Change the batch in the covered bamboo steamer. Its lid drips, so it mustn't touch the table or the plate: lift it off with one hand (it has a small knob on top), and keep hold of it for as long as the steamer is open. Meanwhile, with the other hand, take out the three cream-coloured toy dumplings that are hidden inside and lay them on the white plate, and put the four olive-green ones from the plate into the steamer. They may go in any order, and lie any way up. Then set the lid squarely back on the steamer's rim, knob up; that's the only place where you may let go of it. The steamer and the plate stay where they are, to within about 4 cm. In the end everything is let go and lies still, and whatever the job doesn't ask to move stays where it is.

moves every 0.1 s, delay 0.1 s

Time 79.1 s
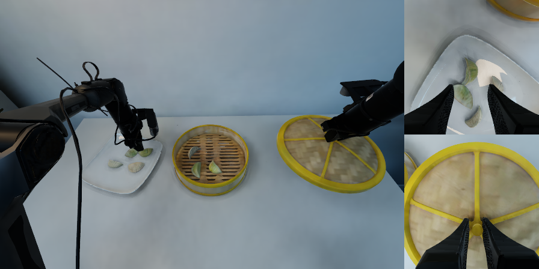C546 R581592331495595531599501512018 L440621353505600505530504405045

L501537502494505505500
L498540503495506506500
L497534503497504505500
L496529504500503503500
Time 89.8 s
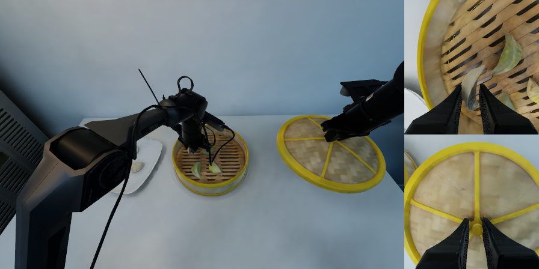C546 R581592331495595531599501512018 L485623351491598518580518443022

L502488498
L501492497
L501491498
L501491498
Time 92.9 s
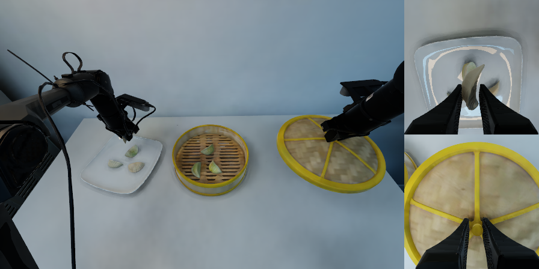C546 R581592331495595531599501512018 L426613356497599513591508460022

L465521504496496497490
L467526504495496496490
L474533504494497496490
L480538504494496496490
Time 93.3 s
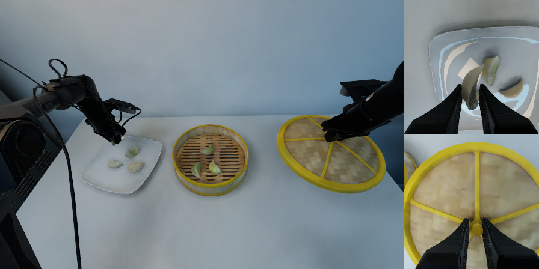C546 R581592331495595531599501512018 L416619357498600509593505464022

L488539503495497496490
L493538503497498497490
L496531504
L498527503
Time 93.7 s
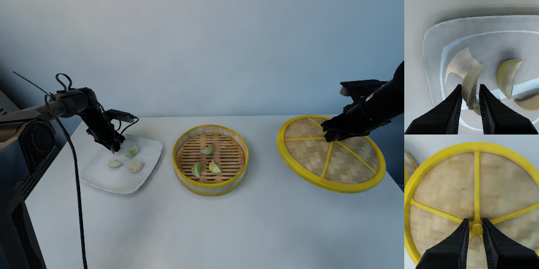C546 R581592331495595531599501512018 L412631357500600504594501466022

L499519501499499498519
L500513500499499498519
L500508499499500498514
L500507499
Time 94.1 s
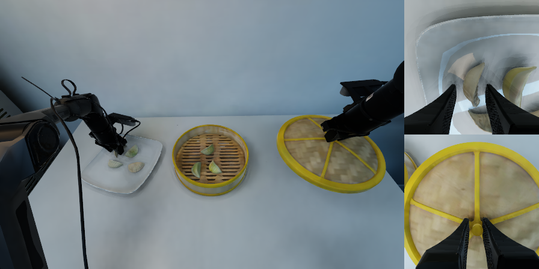C546 R581592331495595531599501512018 L412634358500600504594501466040

L500507498
L500507498
L500506498
L500493498
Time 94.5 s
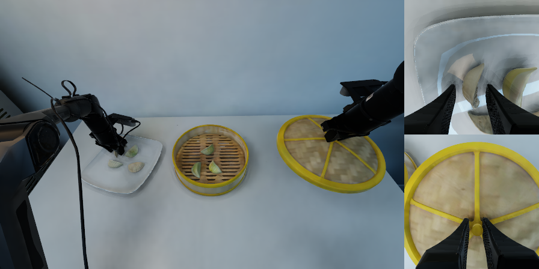C546 R581592331495595531599501512018 L412635357501600504594500466040

L501479498
L510470497500502500500
L517462497501505501500
L523465498502507502505
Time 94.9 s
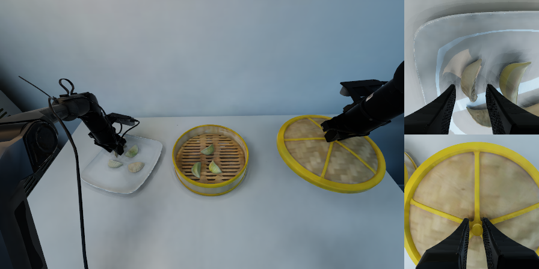C546 R581592331495595531599501512018 L413631356502600503594499466040

L526472497502507502505
L523479497502507502500
L516485496501505502500
L512489495500504502500
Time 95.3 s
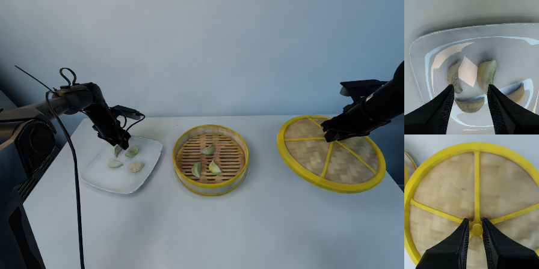C546 R581592331495595531599501512018 L420625356502600505591500460045

L511491495500503502500
L511491495500503502500
L510491495500503502500
L509491496501503502500
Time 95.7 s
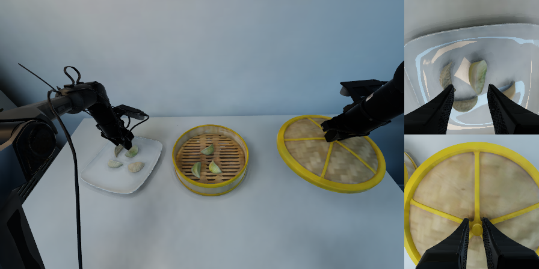C546 R581592331495595531599501512018 L424623355502600505590501457045

L509491496501503502500
L509491497501503502500
L506492498
L504493498
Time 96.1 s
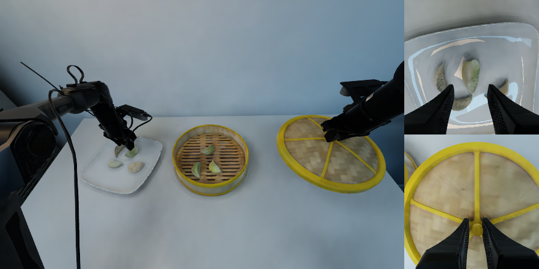C546 R581592331495595531599501512018 L426623354501600505589501454045

L502494499
L501494499
L501494499
L501494499
L501495499
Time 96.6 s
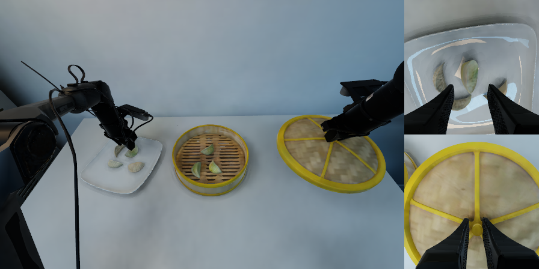C546 R581592331495595531599501512018 L427622354501600505589502454045

L500496499
hold
hold
hold
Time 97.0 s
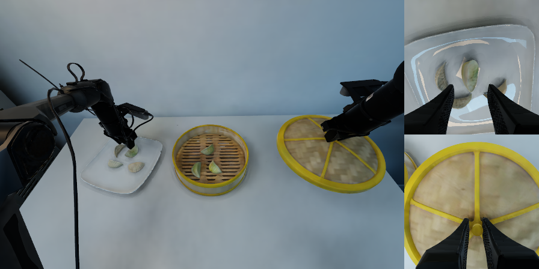C546 R581592331495595531599501512018 L427621354500600506588503453045

hold
L498513499497498500500
L495526498495497500500
L495537498493496500500
L495544499492496500500
L496540500495497500500
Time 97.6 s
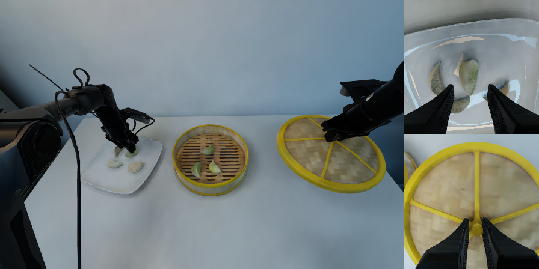C546 R581592331495595531599501512018 L427629352500600499590499456045

L497534503
L498522504
L498514503
L498508502500500500460
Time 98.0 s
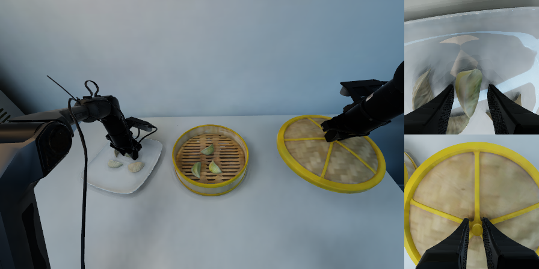C546 R581592331495595531599501512018 L426636353500600497590499457045

L498507502500500500460
L499507502500500500471
L499506502500500500473
L499506502500500500473
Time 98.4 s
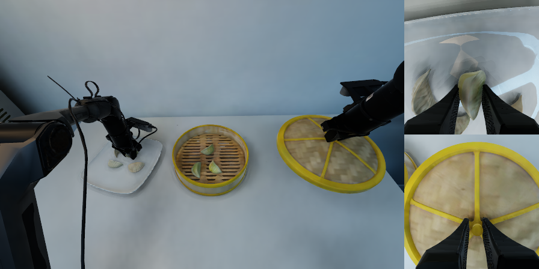C546 R581592331495595531599501512018 L426636353500600497590499457028

L499506502500500500473
L499492502501500500490
L499479501502500500490
L499466501503500500490
L499453501504500500490
L499458501504500500490
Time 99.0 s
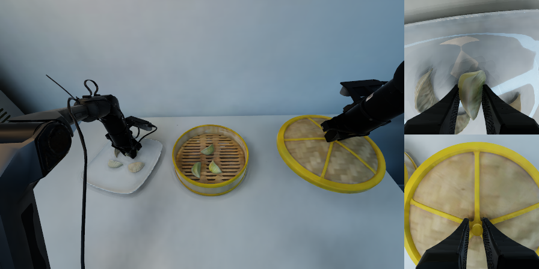C546 R581592331495595531599501512018 L426632353500600499590500457028

L499470500503500500490
L498482499
L498486499
L499486499
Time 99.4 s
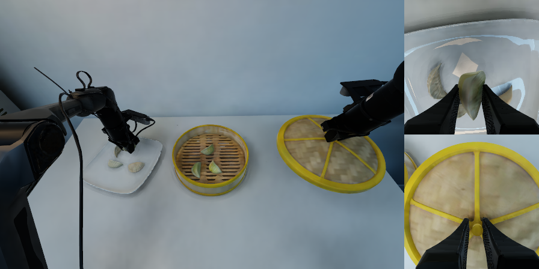C546 R581592331495595531599501512018 L426628354500600501590501457028

L499488500
L499491501
L499496501
hold
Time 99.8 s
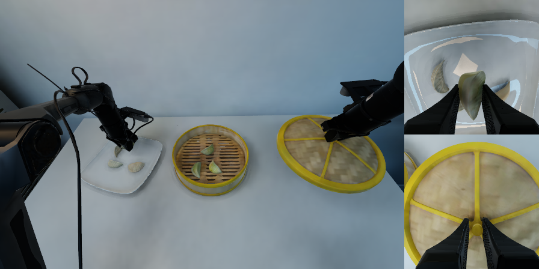C546 R581592331495595531599501512018 L426624354500600502590501457028

hold
hold
L504488500503500500490
L507476499506500500490
L518475498506493499490
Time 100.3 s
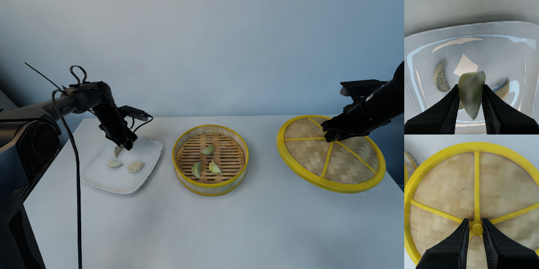C546 R581592331495595531599501512018 L426622354500600504590502457028

L527481496504485499490
L536491494501479498490
L540496493500477498490
L540500493500476498490
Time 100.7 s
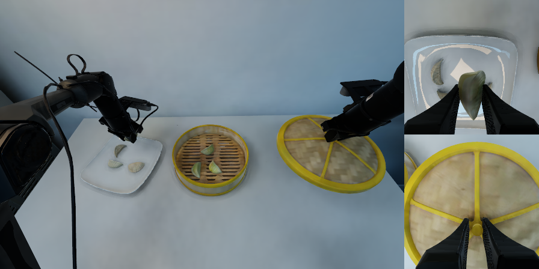C546 R581592331495595531599501512018 L434614354499600510596503472028

L540501493499476498490
L539503493500475497490
L539503494500475497490
L539503495501475497490
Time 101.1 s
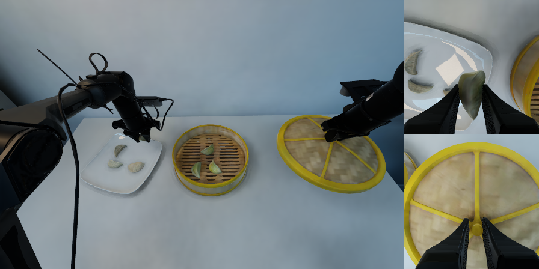C546 R581592331495595531599501512018 L446614353499600510600501499028

L539503495501476498490
L540502496502476497490
L540502497503476497490
L540504498503476496490
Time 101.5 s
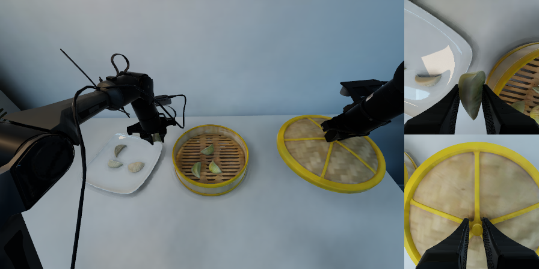C546 R581592331495595531599501512018 L459613351498599511597499526028

L540504499503476496490
L540505500503476496490
L540506500503476496490
L539511499503475496490
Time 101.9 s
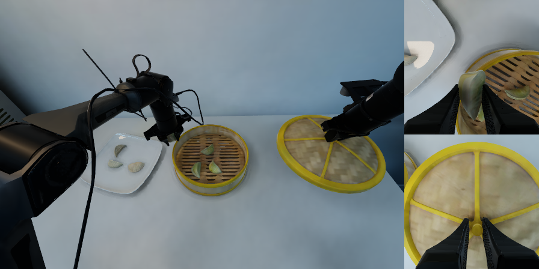C546 R581592331495595531599501512018 L473612350499599514584493554028

L537515499502475496490
L528526500501476497490
L520535502500476498490
L511540503498482500490
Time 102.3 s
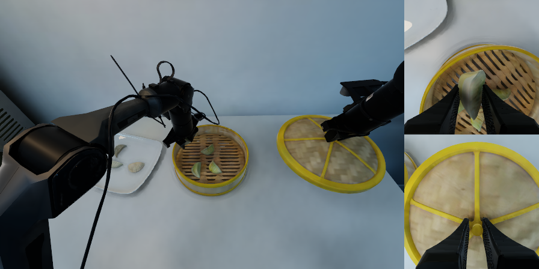C546 R581592331495595531599501512018 L481616349498599515568490572028

L506541503496487501490
L504534502496493502490
L503529501496497502490
L503519501497499501516
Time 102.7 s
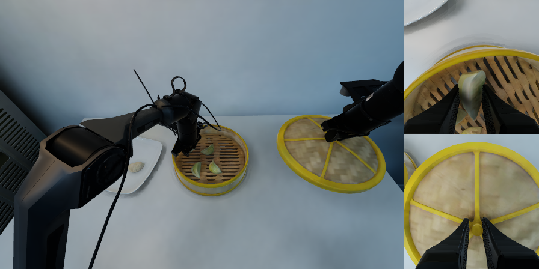C546 R581592331495595531599501512018 L482627350494599511557495582028

L503512500499500501516
L503508499499500501512
L503507499
L502507499
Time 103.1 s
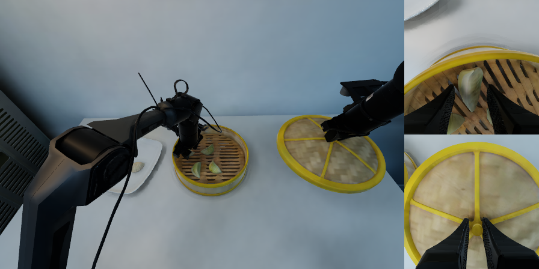C546 R581592331495595531599501512018 L482629351494599510557495582043

L502507499
L502506498
L502492498501501499500
L501479498503501498500
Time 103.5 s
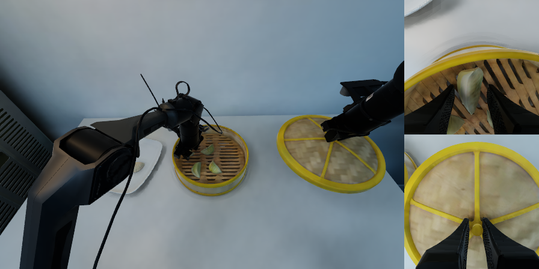C546 R581592331495595531599501512018 L483631350493599509557496582043

L498468494503506498500
L496462490503512498500
L491463484501517499500
L487467479500520499500
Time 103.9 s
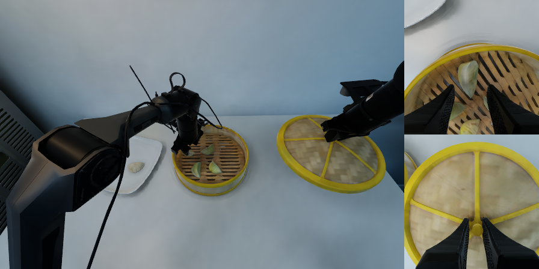C546 R581592331495595531599501512018 L483620349496599515564491576043

L484473473499521500500
L480476472498521499500
L478481471499521499500
L477484471499521499500
